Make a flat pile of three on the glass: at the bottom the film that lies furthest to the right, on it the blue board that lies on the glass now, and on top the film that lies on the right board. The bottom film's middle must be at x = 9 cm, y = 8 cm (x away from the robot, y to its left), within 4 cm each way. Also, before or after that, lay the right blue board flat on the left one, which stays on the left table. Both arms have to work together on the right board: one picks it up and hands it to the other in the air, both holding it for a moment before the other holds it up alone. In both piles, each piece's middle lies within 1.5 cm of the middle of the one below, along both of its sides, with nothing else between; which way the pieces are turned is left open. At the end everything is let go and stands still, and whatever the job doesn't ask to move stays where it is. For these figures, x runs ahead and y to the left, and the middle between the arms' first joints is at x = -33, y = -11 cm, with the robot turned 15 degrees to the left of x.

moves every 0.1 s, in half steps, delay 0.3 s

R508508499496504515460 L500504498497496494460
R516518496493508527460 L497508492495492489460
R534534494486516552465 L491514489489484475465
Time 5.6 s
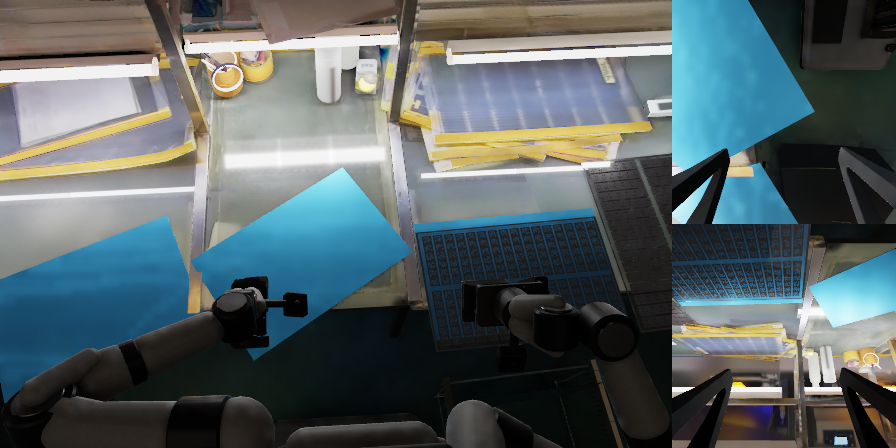C564 R562723331498581558400501494089e607717246 L455771329500600500506500400089e403684274

R543550493480520571486 L486522484484476468485
R554558494477524581500 L474530481482470464500e495478470
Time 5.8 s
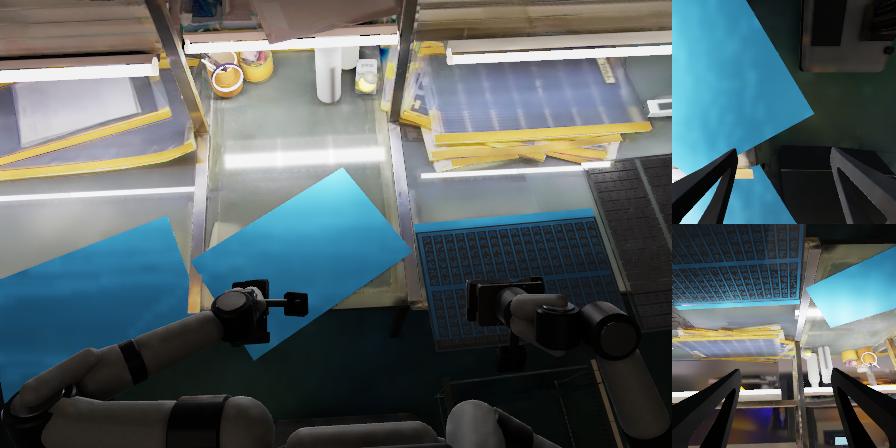C564 R563724331491582556400492496054e607719244 L456771329504600500508499400055e402684273

R554558494480524583500e462568464 L477532475479470458500e497478472
R554558494479528581500e459568473 L473528479481466460500
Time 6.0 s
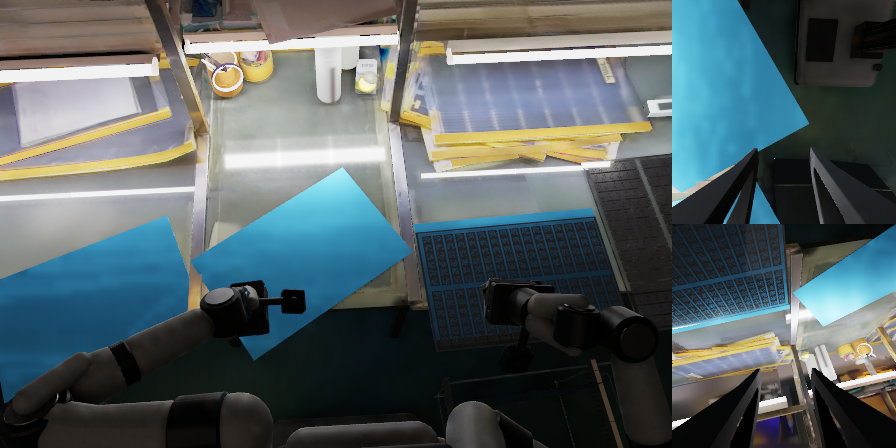C564 R566728331473582551406467503039e604724240 L456772329517599496514494401039e401683270

R552548496483528580500 L473526489483466460500
R554544496483530580500 L471542477479466460500
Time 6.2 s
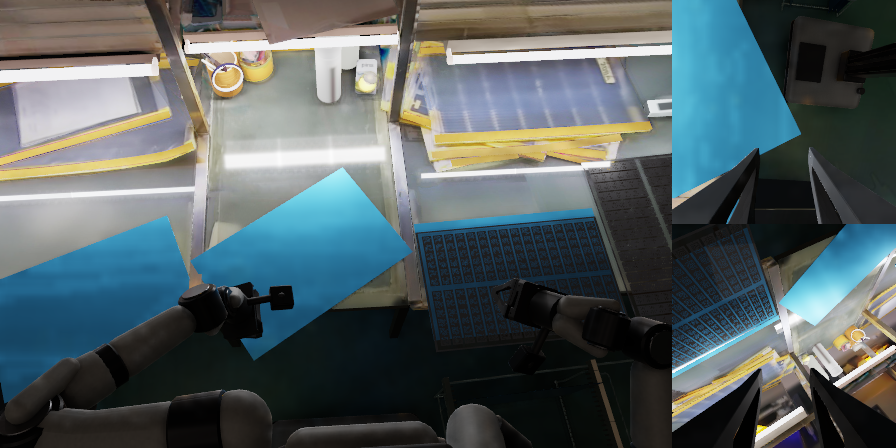C564 R571735330453575547421441515039e601730236 L455776325533594490521482404039e401681267

R552552494482530583500 L469548473479464460500
R554556494480532583500e462544486 L472550471479464460500
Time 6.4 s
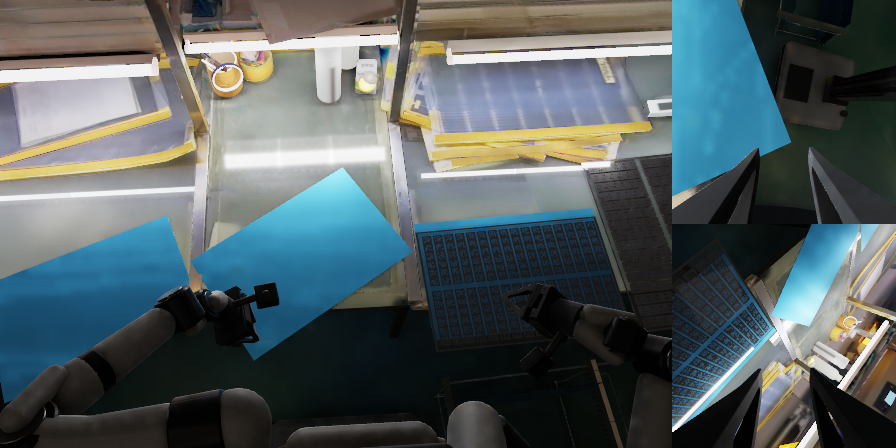C564 R577740330438562548443423527039e598736233 L453778325547588491529475408039e400681265

R556558493480532583500e459548491 L473552473477464460500
R560556499485534580500 L473552475477462462500
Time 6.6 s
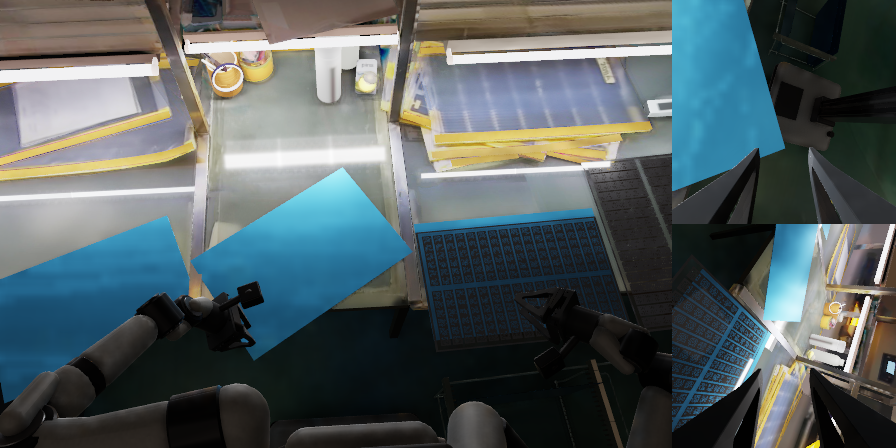C564 R581745330427545551471411536039e595739232 L451782323561579491535464414039e400683264

R563556501487534580500 L475552479479462462500
R565560502489534582500 L486546482479464462500
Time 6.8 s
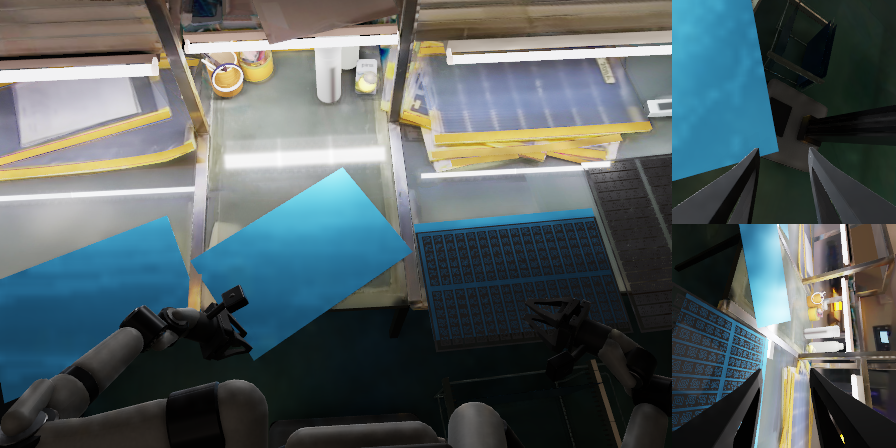C564 R587752329422525557504411545039e592743230 L448787321572569494539452421039e399686264

R568566500491534582500e470536516 L488542487479462462500
R570566500493534581500e462542521 L491532493482462464500
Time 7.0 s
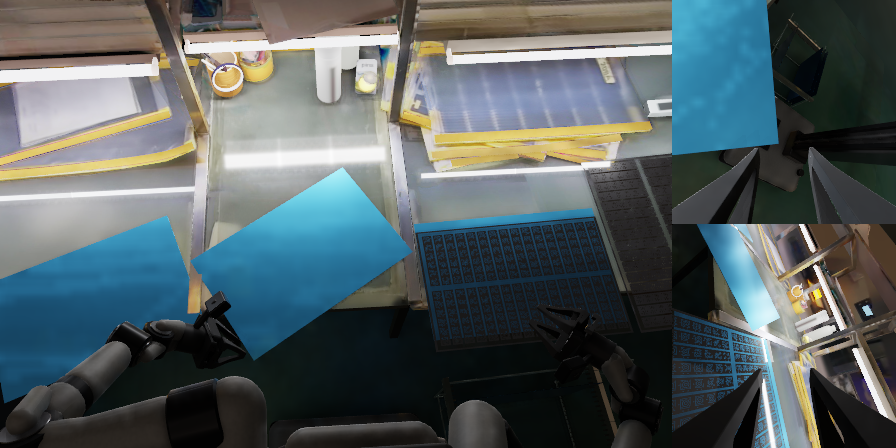C564 R593758329424506565534419547039e589746230 L445791319581559500543442431039e399690264

R568564500493532581500 L491528495482464466500
R572564496487530580500 L496520498484468470500
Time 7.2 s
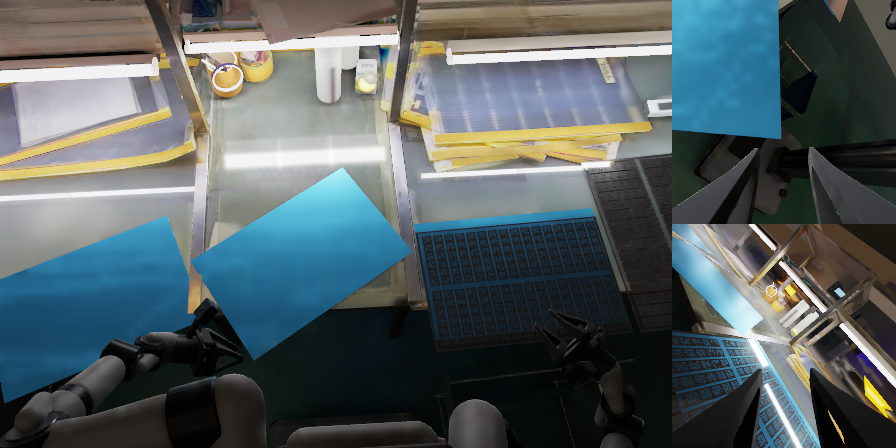C564 R601765329435487575563435544039e587749231 L444795318587548507543431441039e398695265

R575562491483530580500 L496514502489472475500
R577558483477528579500 L498510504489476479500
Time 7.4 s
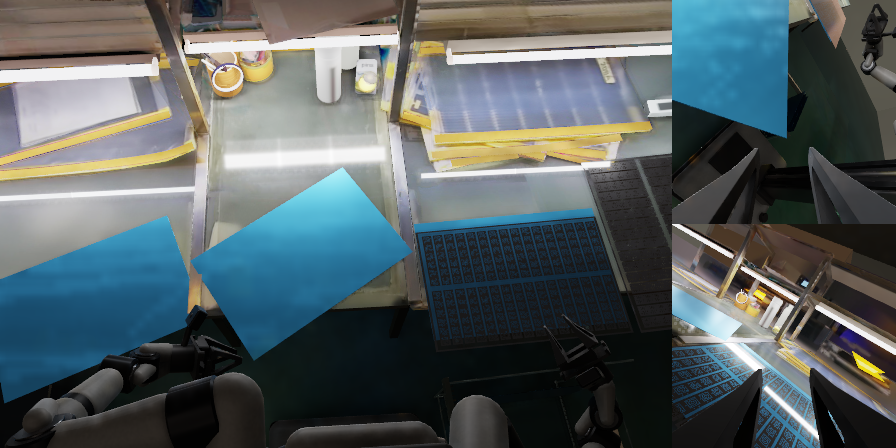C564 R608772329451471582584459536039e583752233 L443798317591538516541423451039e399700265

R575558473469526580500e478492448 L497508506490476481500
R573554471467520580500e483484444 L497506506490476481500
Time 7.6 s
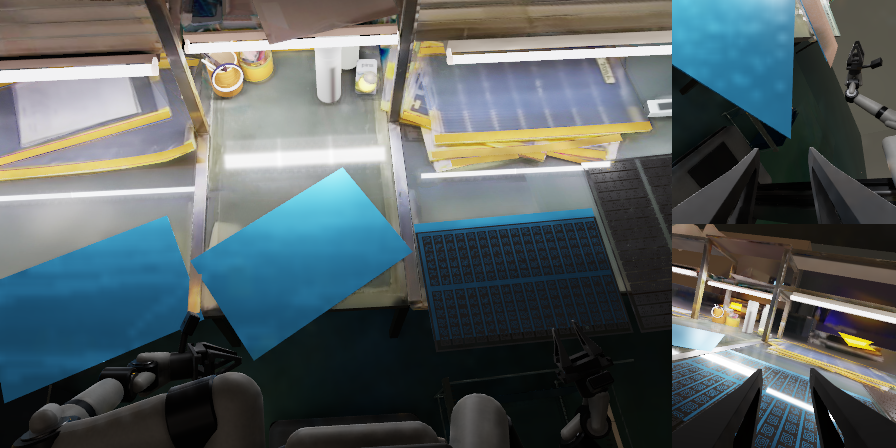C564 R618779329474464590596495526039e581753232 L443799318592529525537416460039e399704264

R581544472469520580500 L498506504488476479500
R582546480471516582500 L501506510485470476500
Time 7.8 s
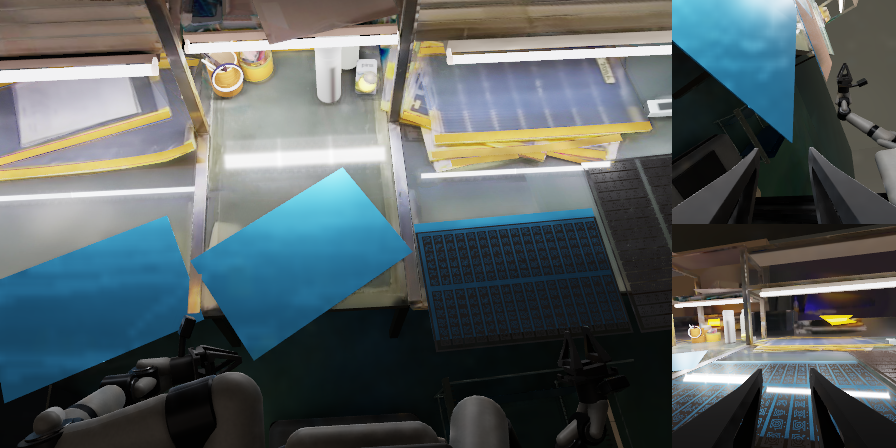C564 R624785327487469594596519519039e580753228 L443800319592525530536414464039e399705264

R587544490477514581500 L502506516483464472500
R594544515492516584500e514514549 L507504521482460470500
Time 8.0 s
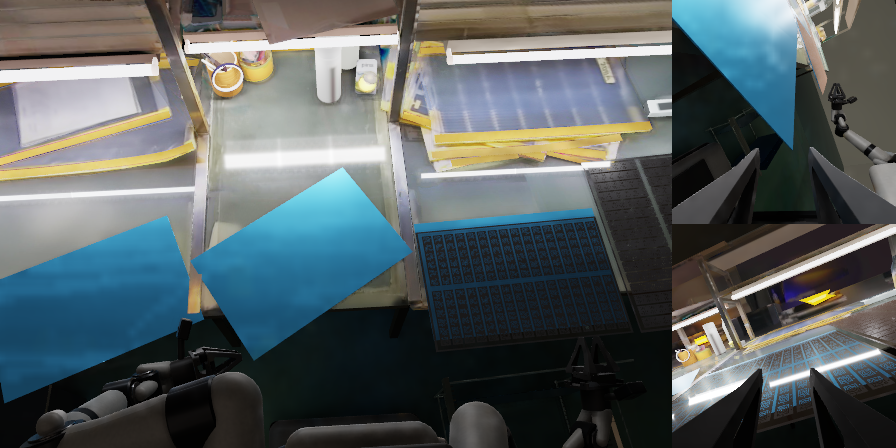C564 R635791324507480598583556505039e580750223 L443800320590519539531409472039e399707264

R609542534500522583500e516530589 L509502523480458468500
R610518562513528579500 L515500528482460468500
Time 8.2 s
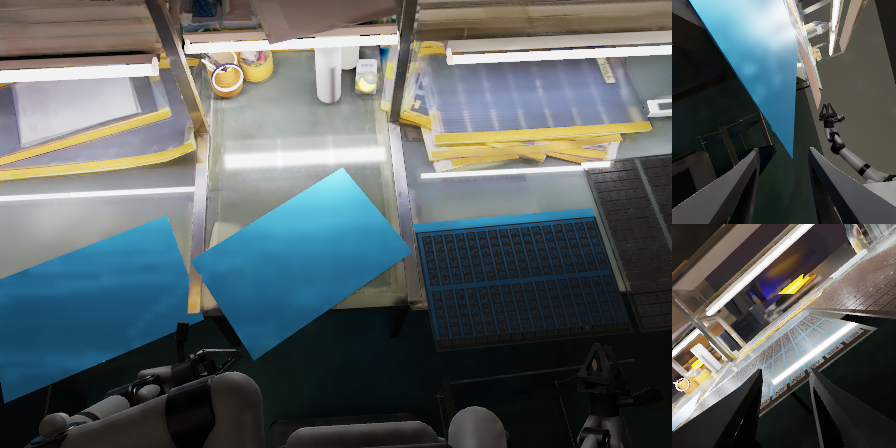C564 R644796323516491598562578497039e582749225 L444800322586512550525405481039e400709263

R604500578519528572500 L521502528482464468500
R573486572516518552500 L519504522487472473500
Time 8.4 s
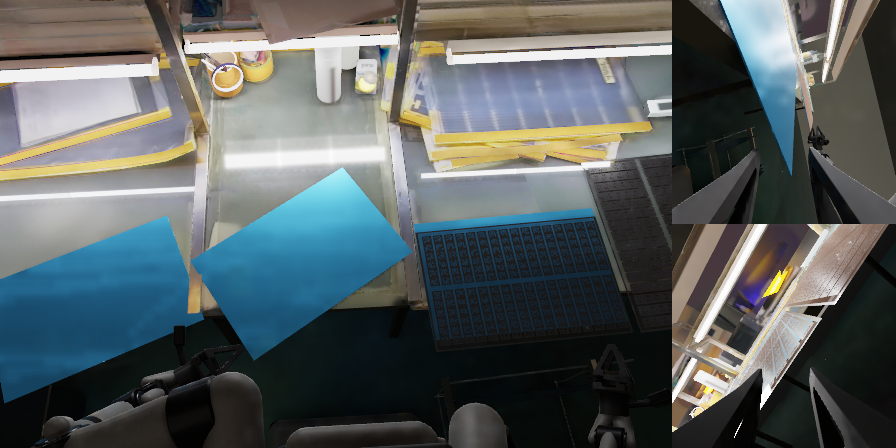C564 R653801325524497597542591493039e584751231 L443799325580508559519403488039e400711263

R553472558512512533500e511498595 L516504518489478479500
R525484527506506515500e498502555 L507504507493488489500
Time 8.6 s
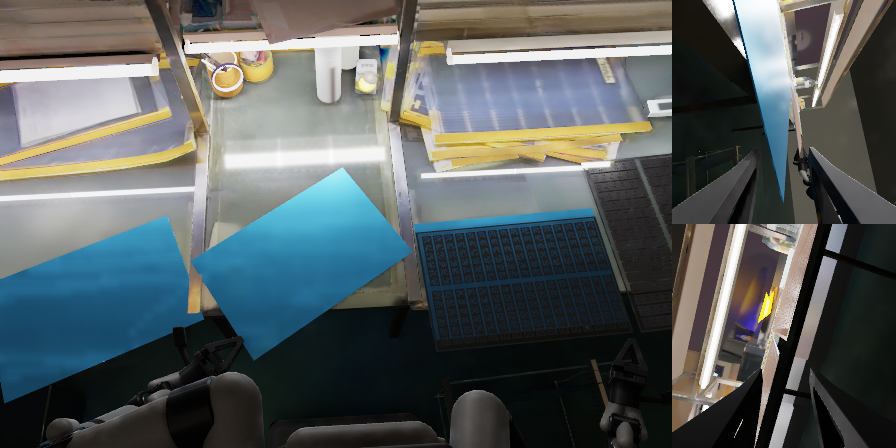C564 R663803331536500593514599495039e587752242 L445799329572503569509401494039e400713262

R507498509503504506500 L504504500496496496500
R492512499 L499506494
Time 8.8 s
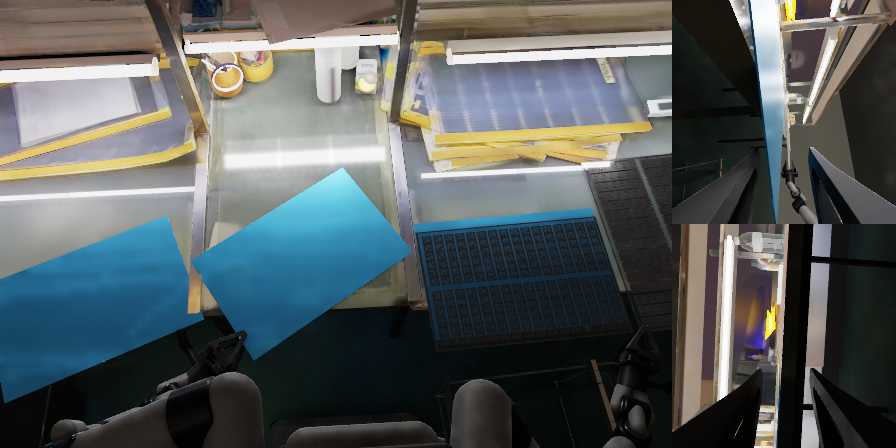C564 R669800337539500592502600498039e589751252 L446799331567500575502400498039e401715262

R494508499 L500504496
R496506498 L500504496
